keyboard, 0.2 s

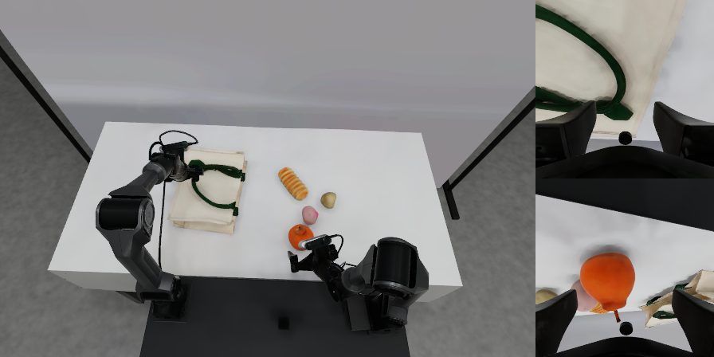R 128 997 341, -32 69 65, -94 -14 -32, 99. L -272 933 580, -1 92 39, -100 0 -3, 61. Camera 1087, 1 85 52, 100 -1 0

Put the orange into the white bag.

R> d8 f7 w2 i5 e2 l4 L> f14 w8 k1 x1
